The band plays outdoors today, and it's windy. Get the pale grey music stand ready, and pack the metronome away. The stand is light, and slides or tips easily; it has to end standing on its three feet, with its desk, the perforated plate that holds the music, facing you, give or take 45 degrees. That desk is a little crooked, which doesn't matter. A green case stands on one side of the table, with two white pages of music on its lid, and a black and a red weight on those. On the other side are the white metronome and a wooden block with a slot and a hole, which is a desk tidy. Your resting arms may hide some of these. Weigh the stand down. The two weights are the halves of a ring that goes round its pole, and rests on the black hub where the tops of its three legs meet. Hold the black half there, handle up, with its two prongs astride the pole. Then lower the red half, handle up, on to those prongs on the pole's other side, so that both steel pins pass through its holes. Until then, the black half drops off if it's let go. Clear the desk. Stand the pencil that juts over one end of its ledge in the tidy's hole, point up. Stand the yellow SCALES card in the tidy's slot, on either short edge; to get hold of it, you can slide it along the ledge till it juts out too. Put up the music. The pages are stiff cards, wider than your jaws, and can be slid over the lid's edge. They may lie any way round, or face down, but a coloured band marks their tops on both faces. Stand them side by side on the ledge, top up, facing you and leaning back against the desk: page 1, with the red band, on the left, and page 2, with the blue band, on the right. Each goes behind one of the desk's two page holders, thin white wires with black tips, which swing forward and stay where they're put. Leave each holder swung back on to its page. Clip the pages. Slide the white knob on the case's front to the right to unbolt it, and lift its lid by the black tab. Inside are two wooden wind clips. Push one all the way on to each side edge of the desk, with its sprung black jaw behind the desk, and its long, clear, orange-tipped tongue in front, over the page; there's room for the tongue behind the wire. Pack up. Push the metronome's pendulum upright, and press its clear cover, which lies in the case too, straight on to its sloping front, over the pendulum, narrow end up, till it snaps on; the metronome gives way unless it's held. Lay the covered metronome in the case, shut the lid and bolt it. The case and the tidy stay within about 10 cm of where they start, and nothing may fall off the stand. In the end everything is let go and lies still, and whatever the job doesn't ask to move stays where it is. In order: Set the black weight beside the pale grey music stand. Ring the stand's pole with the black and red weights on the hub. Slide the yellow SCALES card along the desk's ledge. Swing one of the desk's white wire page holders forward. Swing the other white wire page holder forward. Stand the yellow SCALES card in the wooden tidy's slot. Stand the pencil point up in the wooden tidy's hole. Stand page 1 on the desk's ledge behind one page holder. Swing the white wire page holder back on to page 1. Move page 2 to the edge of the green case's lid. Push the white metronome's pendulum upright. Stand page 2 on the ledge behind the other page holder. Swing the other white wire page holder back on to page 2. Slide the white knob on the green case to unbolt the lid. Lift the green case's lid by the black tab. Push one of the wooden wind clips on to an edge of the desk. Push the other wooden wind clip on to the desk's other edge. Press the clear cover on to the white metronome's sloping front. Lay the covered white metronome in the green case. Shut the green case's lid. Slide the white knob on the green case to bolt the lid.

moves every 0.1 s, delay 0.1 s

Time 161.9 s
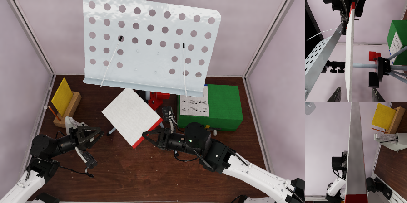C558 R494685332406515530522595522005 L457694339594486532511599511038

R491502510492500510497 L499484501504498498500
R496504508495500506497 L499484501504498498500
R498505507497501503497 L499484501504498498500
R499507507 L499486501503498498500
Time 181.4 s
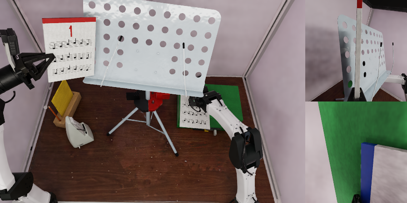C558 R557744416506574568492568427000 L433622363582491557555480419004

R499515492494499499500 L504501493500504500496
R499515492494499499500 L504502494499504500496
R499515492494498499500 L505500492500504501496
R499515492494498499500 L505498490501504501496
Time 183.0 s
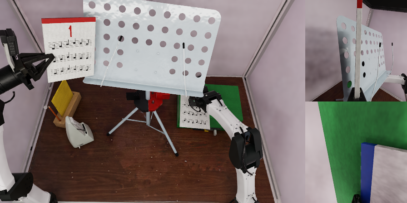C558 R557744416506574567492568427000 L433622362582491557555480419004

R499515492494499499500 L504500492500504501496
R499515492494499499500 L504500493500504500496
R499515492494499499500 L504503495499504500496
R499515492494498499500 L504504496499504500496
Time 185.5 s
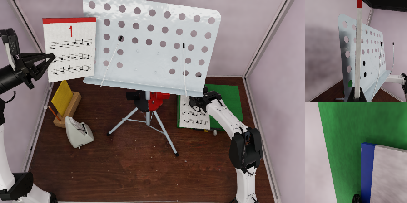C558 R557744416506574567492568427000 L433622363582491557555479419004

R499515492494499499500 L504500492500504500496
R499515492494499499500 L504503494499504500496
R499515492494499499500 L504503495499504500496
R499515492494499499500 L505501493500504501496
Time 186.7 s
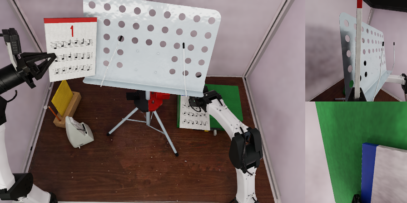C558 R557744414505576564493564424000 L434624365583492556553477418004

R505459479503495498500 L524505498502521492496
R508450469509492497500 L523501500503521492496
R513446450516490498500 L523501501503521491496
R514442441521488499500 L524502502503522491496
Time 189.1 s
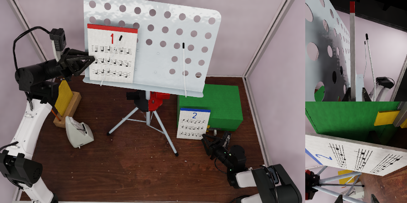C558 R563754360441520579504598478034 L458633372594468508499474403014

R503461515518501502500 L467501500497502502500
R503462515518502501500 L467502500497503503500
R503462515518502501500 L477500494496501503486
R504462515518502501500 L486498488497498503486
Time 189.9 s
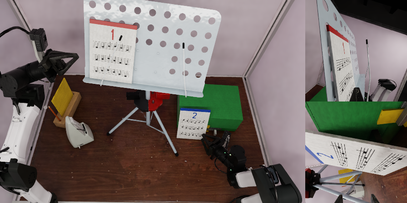C558 R562753360441519578505598479034 L448630368593468518508472404000

R504463515517502502500 L533498479496471501500
R503464514517502501500 L531512495491468502500
R502465513516501501500 L532520505488466503500
R502465513516501501500 L531520505488465504500
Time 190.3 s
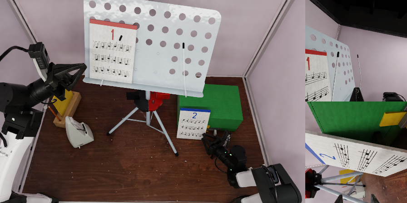C558 R563753361441518579504598481034 L461621351585462536528474408000

R502465513516501502500 L527514508491469505500
R502465513516501502500 L521503510495472505500
R502466513516502502500 L516494521498479504500
R502466513515502502500 L520495531498486503500
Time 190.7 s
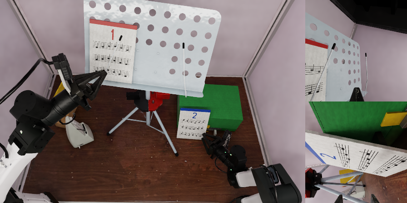C558 R563752361441518579505598481034 L471621349577467555546470417000

R502467513515502502500 L523501533498492504500
R502467513515502502500 L524503526498497504500
R502467513515502502500 L516503511499500503500
R502467513515502502500 L508499499
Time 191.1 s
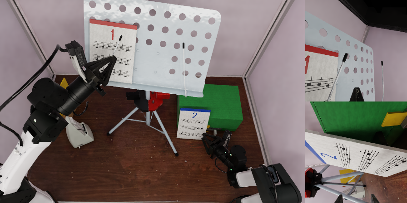C558 R563752361441517579504598482034 L478621361570470564556469424000

R502467513515502502500 L502498492501503501500
R502467513515502502500 L501496491502503501500
R502469511514502501500 L502496490502503501500
R502475508512501501500 L502495490502503501500
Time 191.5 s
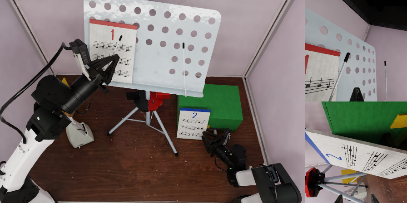C558 R562749362441514580504599486034 L478621362570471565557469424000

R502483504508501501500 L502496491502503501500
R502486502507501501500 L502496491502504501500
R501488502506501500500 L503498492501504501500
R501489502505501500500 L503499492501504501500
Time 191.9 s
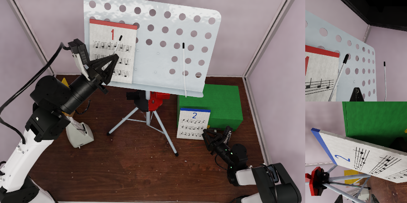C558 R563747364441510580503599490034 L478620361570471565558469424000

R501489502505501500500 L503499493501503501500
R501489502505501501500 L503498492501504501500
R501490502505501501500 L503498493501504501500
R501490502505501501500 L503498492501504501500
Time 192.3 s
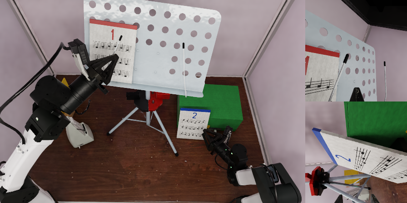C558 R563746364441510580504599490034 L478620361570471565558469425000

R501490502505501501500 L504499493501504501500
R501490501504501501500 L504500493501504501500
R501490501504501501500 L504500494501504501500
R501490501504501501500 L504500493501504501500
R501490501504501501500 L504500493501504501500
R501490501504501501500 L504500494501504501500
R501490501504501501500 L504500493501504501500
R501490501504501501500 L504500493501504501500
R501490502504501501500 L504500493501504501500
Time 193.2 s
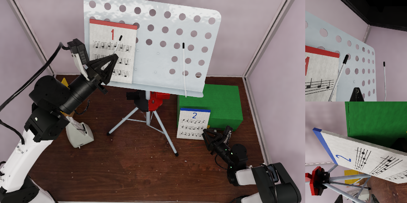C558 R563746364441509580504600491034 L478620361570471565558469424000

R501492501504500500500 L504500493501504501500
R501494501 L504500493501504501500
R501496501 L504500494501503501500
R501497501 L504500494501503501500
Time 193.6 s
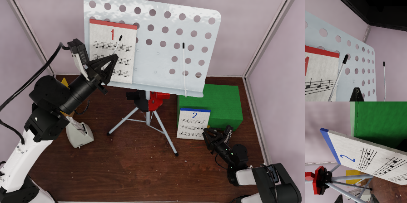C558 R563745364441507581503600493034 L478620361570471565557469424000

R500497501 L503500495
R500497500 L502500496
R500498500 L501500497
R500498500 L501500497
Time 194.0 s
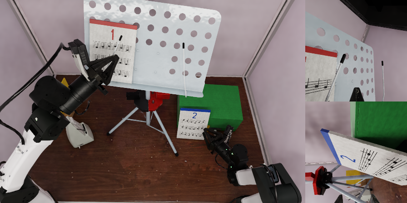C558 R563745364442507581503600493034 L478620360571471564557469423000

R500498500 L501500497
L500500498
hold
R501498503505499489500 L501500503
R501497506510498479500 L501501508
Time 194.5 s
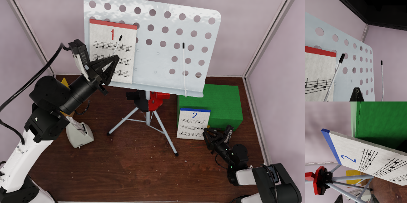C558 R563744364442507581504600494034 L479620360571471564556470423000

R508490503518492467500 L501502515
R515488498523486459500 L503503522
R523490500523479456500 L502504528500501500500
R522493502521472456500 L502503530
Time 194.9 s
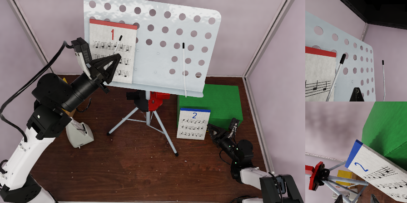C558 R568736367442505581530594516034 L480621363572471563556471422000

R516502511515468457500 L501502526
R511509515511467458500 L500500521501502499500
R505516515508467462508 L499501517
R504520513506468465508 L497500516
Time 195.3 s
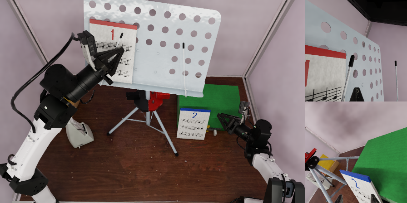C558 R578725378430517569563560549037 L481624372573473562556472422000

R502521506505468469505 L497501516
R501518501505467472500 L497500516501501497500
R498517493506465475500 L497499515501501497500
R495516487506464478500 L497498514501501496500
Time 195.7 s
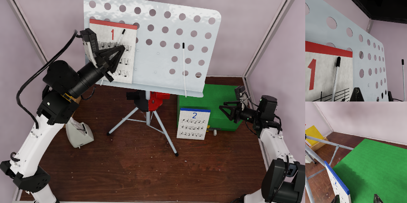C558 R581724386424533556565533569041 L481625375574474561555472421000

R490519480505463483500 L496499513501500497500
R486519475504461487500 L496500513500498497500
R481521472502462492500 L496502513500498498500
R478522470500464496500 L497503513499498498500
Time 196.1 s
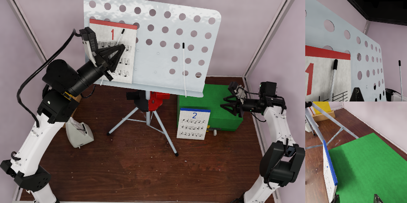C558 R582726389420549534541504591041 L481624375575472559553472420000

R476523469497469499500 L494502508499498498500
R473522471496472501500 L492502503499497498500
R476519475494478503500 L488502495499497498500
R480517478493483503500 L484502487498497499500
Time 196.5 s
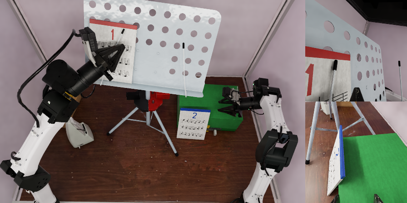C558 R579731387416552517518497598041 L481624374575471559553473420000

R486512480491489504500 L483499484499498499500
R489507482491493504500 L482492482500498498500
R490504485490496504500 L485491487501498497500
R491503486490498504500 L489493493501498497500
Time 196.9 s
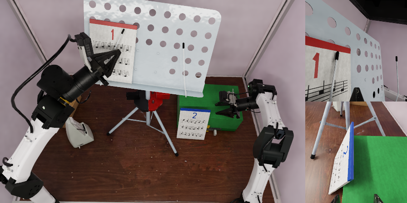C558 R577734385415552509507495600041 L478626370575473560553472420000

R491504488489498504500 L493497499500498498500
R491504488489499504500 L495498502500498498500
R491504488489499504500 L495497502500498498500
R491504488488499504500 L495497502500498498500
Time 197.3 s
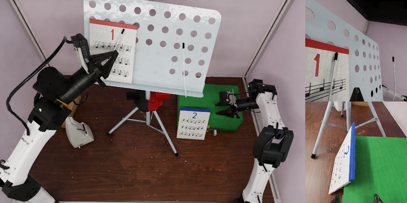C558 R577734385415552508506494600041 L477625369575473560553472420000

R491504488488499504500 L495497502500498498500
R491504488488499504500 L495497502500498498500
R491504488489499504500 L495497502500498498500
R491505488489499504500 L495497501
R492504489490499504500 L496497500
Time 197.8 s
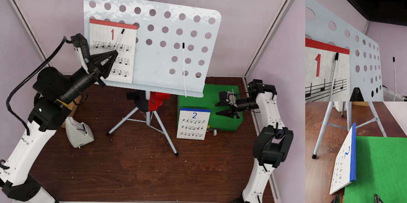C558 R576734384415552508506495600041 L476625369575472561554472421000

R493503490490499504500 L497497499
R493503490490500504500 L498496498
R494503491490500503500 L498496498
R494502491491500503500 L498496498
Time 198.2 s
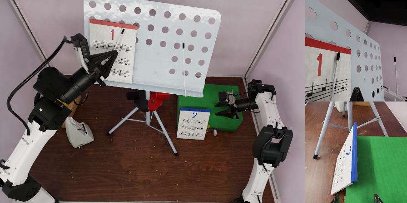C558 R576735384415552507506496600041 L476625370574473561555471421000

R493502491491500503500 L498496498
R493502491491500503500 L498496498
R494502491491500503500 L498497498
R494502491491500503500 L498497498
R494502491491500503500 L498497498
R494502491491500503500 L498496497
R494502491491500503500 L498496497
R494502492492500503500 L498496497
R495502493493500503500 L498496497
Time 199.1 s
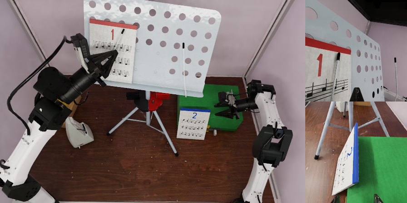C558 R575735383415552506505498600041 L476625370574472561554471421000

R496502493493500503500 L498497497
R496502493493500503500 L498497497
R494503492492501503500 L495506487499495502500
R493504492491501503500 L492516476498490504500
R493504492492501503500 L484533464496483510500
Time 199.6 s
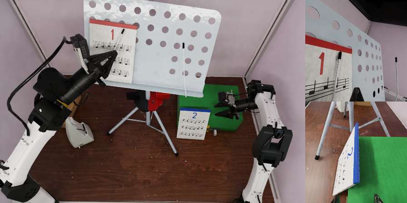C558 R575735383415552505505498600041 L476628369572475564557470424000

R493504492492501503500 L477542455496478514500
R491506493492501503500 L468554463495474518500
R489506493493501503500 L464565475493471522500
R485508493493501503500 L465578492491469526500
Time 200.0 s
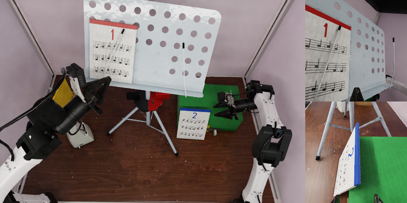C558 R574735383414552504505500600041 L470638353565483574570473433000

R482509494494501503500 L468587501488469529500
R480507495495501503500 L469592507486469531500
R480505496496501503500 L468591509485470532500
R482501496497502503500 L466589510485471532500
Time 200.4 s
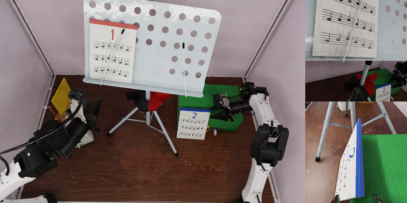C558 R570740383414552502504503600041 L461661350545504589589486456000

R484498495498502503500 L464588510484472532500
R489494495498502503500 L463588510483473532500
R493490495499502503500 L464587509482473531500
R495488492498502503480 L465590509480474531500
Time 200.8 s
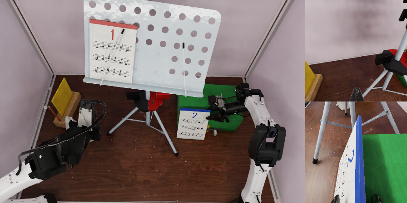C558 R567743383415552502504504600041 L451684352517525595598508481000

R496487487498501503480 L464592508479474532500
R496486481497501503487 L462590506480474530500
R496484479498501503500 L459585504481474529500
R496484476498501503500 L460575502483475526500
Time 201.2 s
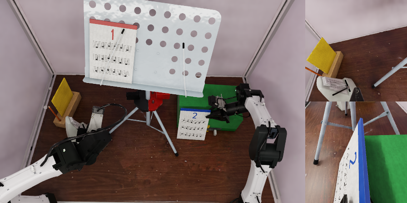C558 R566742381415552502505504600023 L445709355487543589595532498000

R497485476498501503500 L462566500485477524500
R497487476498501503500 L466553497489479520500
R497489476498501503500 L468544496491482519500
R497490475498501503500 L471534495493485517500
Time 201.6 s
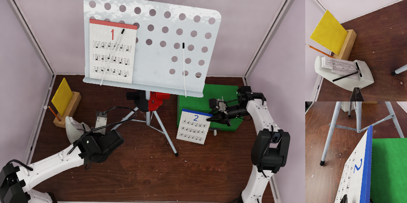C558 R566740376415552502505504600023 L438729356462551577586549510000

R497490475498501503500 L473527495494487516500
R497490478498501503500 L476519495496489514500
R497491481498501503500 L478514495497491513500
R497493486497501503500 L482507496498494511500
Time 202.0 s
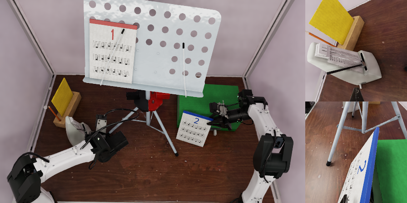C558 R566739371415552503505503600023 L434738356450552569581556517000

R497494489497501503500 L485502497498496510500
R497495491497501503478 L486500497498498510500
R497495491497501503478 L487500498498498510500
R498495491497501503488 L488500498498499510500
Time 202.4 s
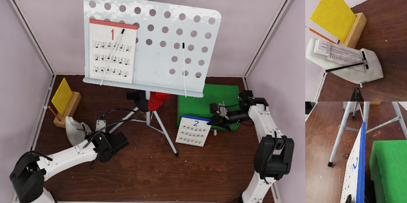C558 R565737369414551502506506600009 L433739356448551568580556519000

R500502497 L488500498498499510500
R499502494 L488500498498499510500
R499502493 L488500498498499510500
R499495492 L488500498497499510500
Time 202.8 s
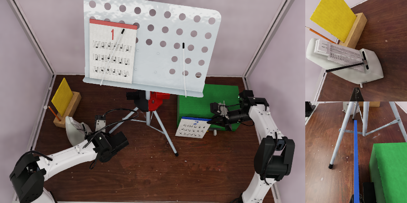C558 R565737369414550503506504600005 L433739356447551568580556520000

R499489492 L488500498497499510500
R499482492 L488500498497499510500
R499476492 L488500498497499510500
R499478492 L488500498497499510500
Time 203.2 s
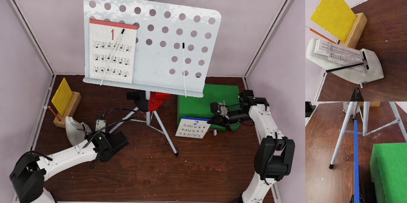C558 R565735369414551503506505600005 L432739356447551568580557520000

R499484491 L490500498498499509500
R499490490 L492500498498499508500
R499491491 L492500498498499508500
R499491492 L492500498498500508500
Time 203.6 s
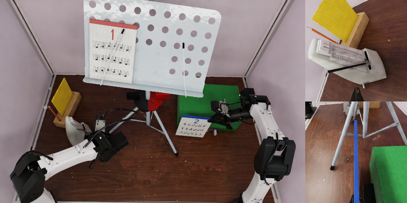C558 R565733369414551503506505600005 L432739356446550567579559520000

R499491493 L493499498498500507500
R499493495 L493499498499500507500
R499495497 L493499498499500507500
R499498499 L493499498499500507500
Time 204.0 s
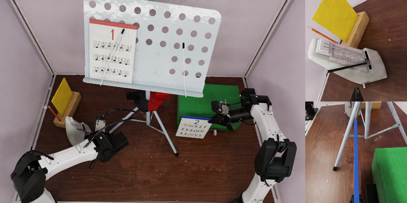C558 R565731368414551502506506600005 L431739356445550567578559520000

L493499498498500506500
L493499498498500506500
L494500498498500506500
L494500498498500506500
